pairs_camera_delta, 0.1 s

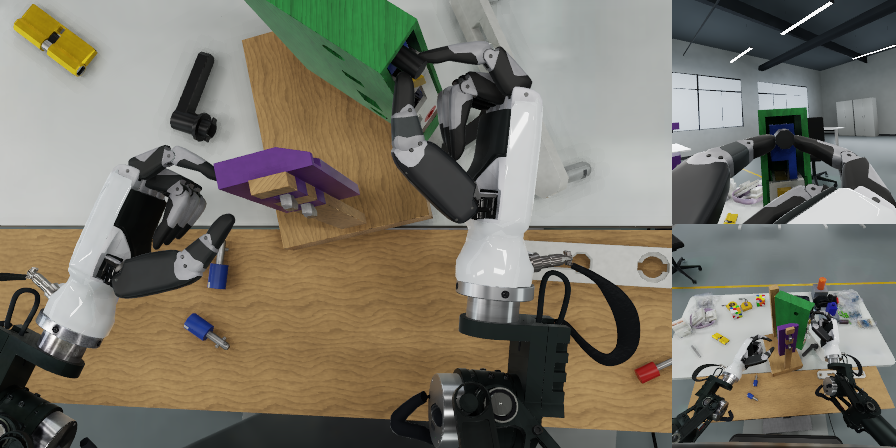R 51 -105 556, -73 -64 -25, 67 -75 -1, 13, tips -3 119 202, -4 153 207, -13 120 143, -34 125 144, -52 130 146. L -87 -20 642, 92 -24 -31, -20 -97 14, 27, tips 11 112 206, 12 159 211, 20 119 144, 41 125 145, 59 131 146. Camera 859, -21 -8 -97

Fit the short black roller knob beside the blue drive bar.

R: position x=+0 y=+0 z=+0 rotation rx=+0.0 ry=+0.1 rz=-0.1 grip=+15 thumb thumb_x=+0 thumb_y=-1 thumb_z=+0 index index_x=+0 index_y=+0 index_z=+0 | L: position x=+0 y=+0 z=+0 rotation rx=+0.0 ry=+0.0 rz=-0.1 grip=+6 thumb thumb_x=+0 thumb_y=+0 thumb_z=+0 index index_x=+0 index_y=-1 index_z=+0 middle middle_x=+0 middle_y=+0 middle_z=+0
